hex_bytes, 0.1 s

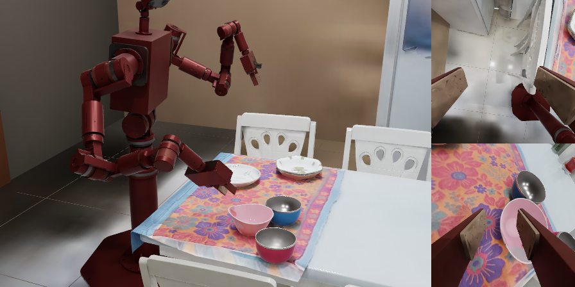R 43 732 1551, 63 71 30, 70 -36 -61, 34. L 201 571 2461, 38 92 -9, -21 -1 -98, 74. Base. Head -31 53. Camera 863, 0 34 94, 100 0 0

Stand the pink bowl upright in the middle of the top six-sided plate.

7EB7F082980D8038008AF8008008008008008000038008007FD800800
